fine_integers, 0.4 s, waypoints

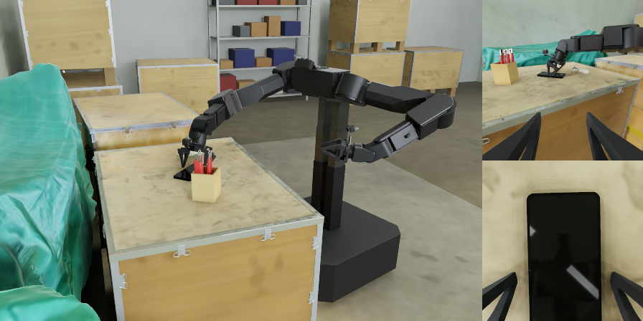R 776 -10 22, 36 19 -91, 47 -88 0, 99. L 375 305 110, 71 -70 8, -70 -71 0, 49. Base. Camera 1543 1392 628, -54 -77 -34, -81 58 0
77598,-1007,2182,-28863,-7267,-6168,9942,37470,30507,10983,16815,-6900,18278,4895,0,0,0

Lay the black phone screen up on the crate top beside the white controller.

75821,-2412,5156,-28863,-7267,-6168,10000,37472,30500,10914,16856,-6804,18200,5040,5,-10,0
